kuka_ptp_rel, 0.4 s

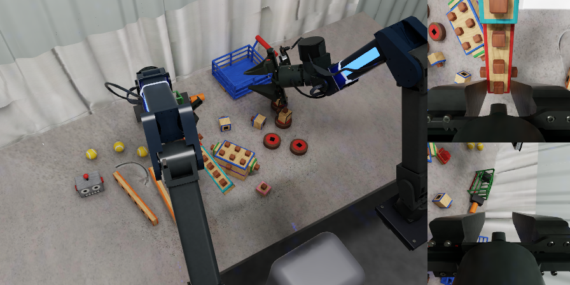R joints 1 114 55 33 -40 79, 481 -134 215, 66 66 -36, 35 15 92, 45. L joints -13 139 114 -59 21 -18, 455 75 141, -3 -38 -93, -6 92 -38, 31. Camera -169 354 1037, 51 -29 -81, -51 -86 -1

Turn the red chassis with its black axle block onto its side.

R: PTP_REL {A1 0.22, A2 4.23, A3 0.85, A4 7.36, A5 -8.33, A6 -9.95}
R: GRIP(45.7)
L: PTP_REL {A1 0.47, A2 0.24, A3 2.15, A4 -3.71, A5 6.69, A6 -2.16}
L: GRIP(0.0)
